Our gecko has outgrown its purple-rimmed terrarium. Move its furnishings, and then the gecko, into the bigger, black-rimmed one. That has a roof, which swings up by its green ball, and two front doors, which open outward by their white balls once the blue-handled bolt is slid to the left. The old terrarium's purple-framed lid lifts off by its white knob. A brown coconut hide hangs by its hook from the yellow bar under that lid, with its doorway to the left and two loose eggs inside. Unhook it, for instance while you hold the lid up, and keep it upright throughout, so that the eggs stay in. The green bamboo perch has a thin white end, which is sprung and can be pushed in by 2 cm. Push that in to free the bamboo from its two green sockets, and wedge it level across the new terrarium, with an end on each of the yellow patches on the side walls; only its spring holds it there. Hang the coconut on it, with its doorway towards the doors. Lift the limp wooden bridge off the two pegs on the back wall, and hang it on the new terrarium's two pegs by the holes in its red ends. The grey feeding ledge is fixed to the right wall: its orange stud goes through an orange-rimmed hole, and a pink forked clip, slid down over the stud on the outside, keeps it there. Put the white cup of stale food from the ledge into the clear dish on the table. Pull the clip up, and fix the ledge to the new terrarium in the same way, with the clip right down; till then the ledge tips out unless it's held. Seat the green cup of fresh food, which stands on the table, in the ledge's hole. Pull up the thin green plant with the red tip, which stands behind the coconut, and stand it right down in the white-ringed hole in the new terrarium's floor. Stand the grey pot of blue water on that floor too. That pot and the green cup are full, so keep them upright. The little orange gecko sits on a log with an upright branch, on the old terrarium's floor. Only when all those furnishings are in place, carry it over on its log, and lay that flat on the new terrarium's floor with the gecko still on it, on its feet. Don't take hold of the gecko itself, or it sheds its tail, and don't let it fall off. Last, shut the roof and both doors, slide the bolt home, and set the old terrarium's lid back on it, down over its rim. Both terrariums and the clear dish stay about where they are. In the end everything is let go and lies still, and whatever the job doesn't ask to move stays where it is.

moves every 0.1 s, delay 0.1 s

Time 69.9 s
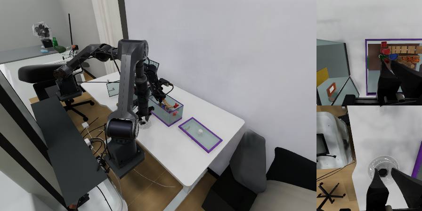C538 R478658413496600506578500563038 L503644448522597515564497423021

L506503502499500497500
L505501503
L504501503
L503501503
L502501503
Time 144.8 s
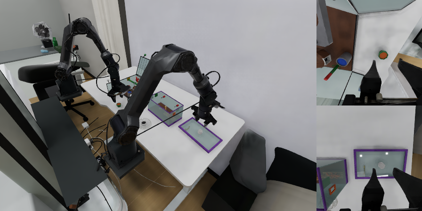C538 R560642394511597520563508423047 L430649459494600503448499415061

R503502498
R503502498
R503502498
R503501498
R502501498
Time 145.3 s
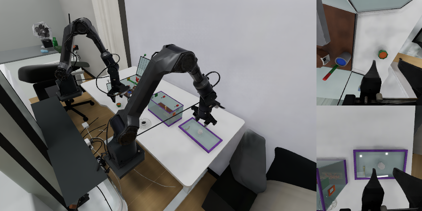C538 R560643394512597520563508423047 L430649459493600503448499415061

R502500499
hold
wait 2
L500504500500486499500
L501508500500472499500
L501511499500461499500
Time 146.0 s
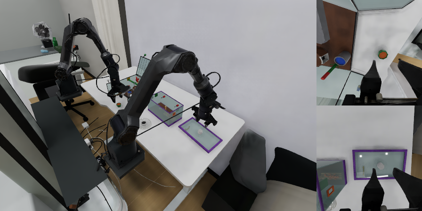C538 R561643394512597520563508423047 L430650459493600503457500410061

L502511499500457499500
L504514499500464498500
L505516500500471498500
L507516500500483497500
L507514501500491498500
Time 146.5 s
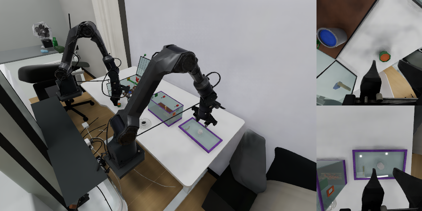C538 R561643394512597520563508423047 L428656458491600501501501400061

L508510501500496497500
L508506501
L508503501
L507501502
L507500502
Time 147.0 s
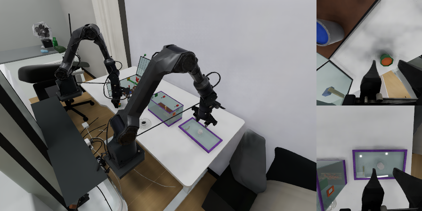C538 R561643394512597520563508423047 L429659458492600500505500400061

L506499502
L507499501
L507499501
L506499501
L504499501
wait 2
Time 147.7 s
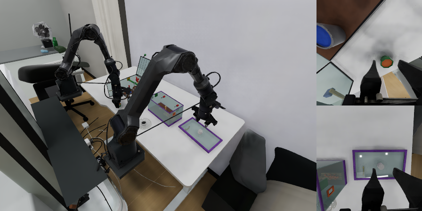C538 R561643394512597520563508423047 L430659458494600500505500400061

hold
hold
L500500500500500500461
L500500500500500500461
L500500500500500500475
L500500500500500500492
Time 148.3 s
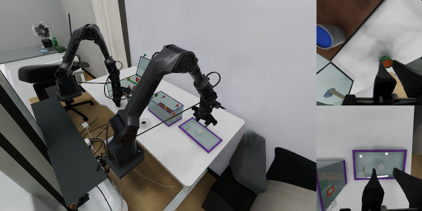C538 R561643394512597520563508423047 L430659458494600500505500400030

L500500500500500500492
L500500500500500500492
L500480500
L499460500
L503444500500506501490
L502441498499512502490
L509450498499522502490
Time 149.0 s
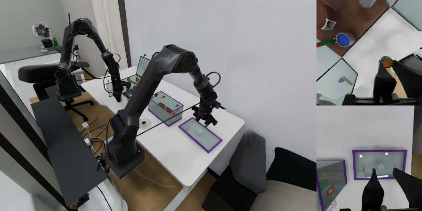C538 R561643394512597520563508423047 L433644460496600501501501400030

L518459498499529500490
L523469497499534499490
L525475497499536499490
L526477497499536499490
L527478498499536499490
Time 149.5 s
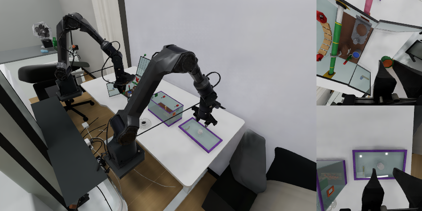C538 R561643394512597520563508423047 L443631461499600502458502409030

L533482505499534499490
L539486511499531500490
L542496520499520501490
L542503527499510501490
L527513521498504502490
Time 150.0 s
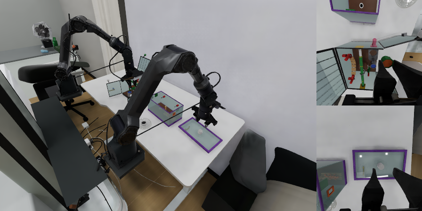C538 R561643394512597520563508423047 L462626467503600502428504430030

L514520511498502502490
L503518502498501503490
L501513498
L501506498
L501502498
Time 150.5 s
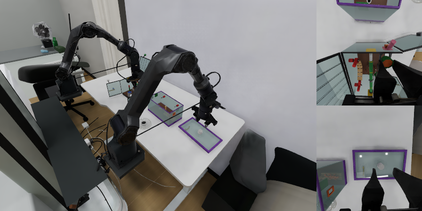C538 R561643394512597520563508423047 L465632471500600501428501430030

L501500498
L500500498
L500501498
L500501498
hold
hold
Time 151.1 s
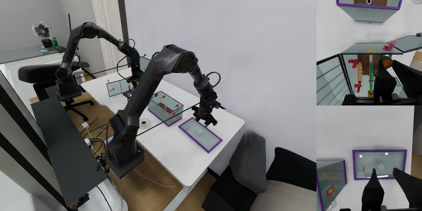C538 R561643394512597520563508423047 L465633471501600501428501431030

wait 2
L499501499
L497502498501501502490
L497503498
L497503498
L498502498
L498500498
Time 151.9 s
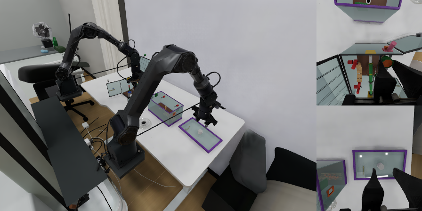C538 R561643394512597520563508423047 L465633470500600500428500431030

L498500498
L498500499
L498500499
hold
hold
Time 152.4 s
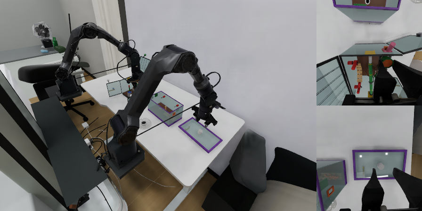C538 R561643394512597520563508423047 L465633470500600501427501431030

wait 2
L499503500
L499505500
L500507500
L501509500
L501510500
L502509500
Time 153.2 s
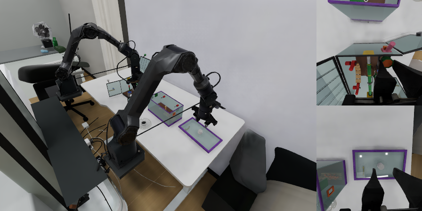C538 R561643394512597520563508423047 L464635470499600501427500431030

L501509500
L500507499
L500505500
L500504500
L500504500
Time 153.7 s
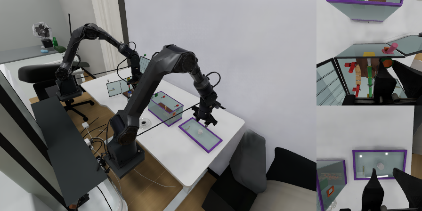C538 R561643394512597520563508423047 L465636470499600501427500431030

L500504500
L500503500
L500502500
hold
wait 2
L500501500500500500514
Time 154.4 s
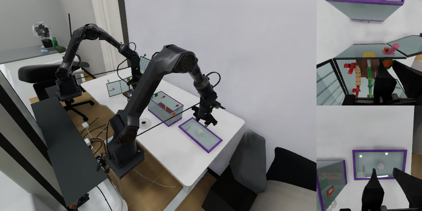C538 R561643394512597520563508423047 L465637470499600501427500431030

L500500500500500500512
L500500500500500500508
hold
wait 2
L500477501
L499456501
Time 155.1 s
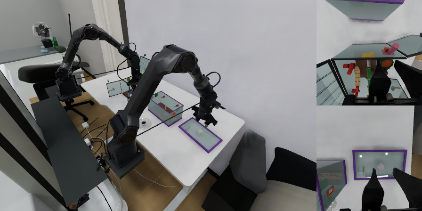C538 R561643394512597520563508423047 L464637470499600501427500431041

L512449492498501496500
L527453483496502492500
L542470471493503488493
L550482463491504485493
L555490459491505484492
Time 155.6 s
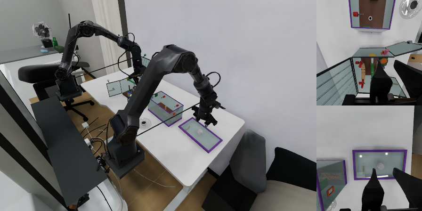C538 R561643394512597520563508423047 L474622463509600496426504432035

L557495459491505484495
L559495459491505483493
L559494459490504482495
L557501460488502484495
L554509460486501486500
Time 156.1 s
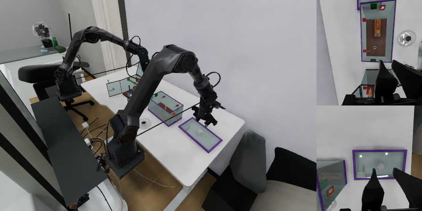C538 R561643394512597520563508423047 L496623447528594483424511436026

L545520464485498491500
L536526468484497494500
L525520477488497496500
L518512485491498497500
L513501492495499497500
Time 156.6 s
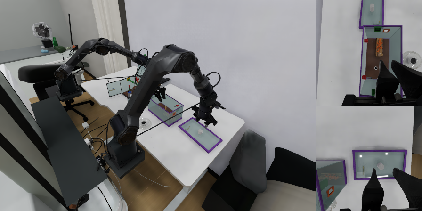C538 R561643394512597520563508423047 L508635436534588468427503432025

L510494496497499497500
L506493498499500497500
L505493498
L505493498
L505493498
L504494498
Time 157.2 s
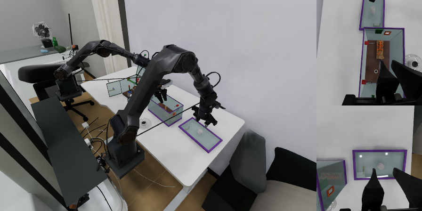C538 R561643394512597520563508423047 L509635435535587466428503431025

L504495499
L503496499
L502496500
L501498500
hold
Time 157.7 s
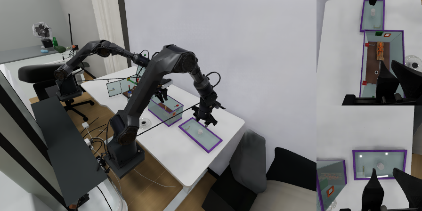C538 R561643394512597520563508423047 L510634435536587466428504431025

hold
L504513496498500500500
L508528493496500501500
L507534492496500501500
L503536494498500502500
L500526496
L500516497
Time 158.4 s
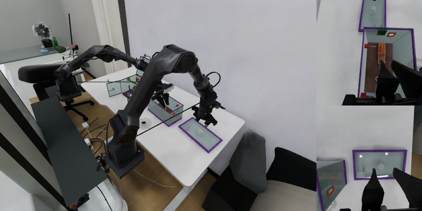C538 R561643394512597520563508423047 L513643432537585463428501431025

L500509499
L499507500
L498506500
L498507500
L498507500
L498507500
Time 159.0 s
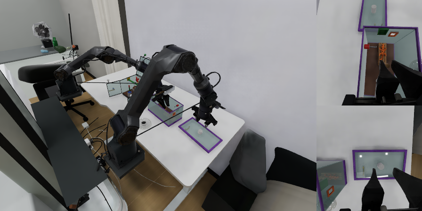C538 R561643394512597520563508423047 L514644432537585463428502431025

L497506500
L498504500
L499502500
L499502500
hold
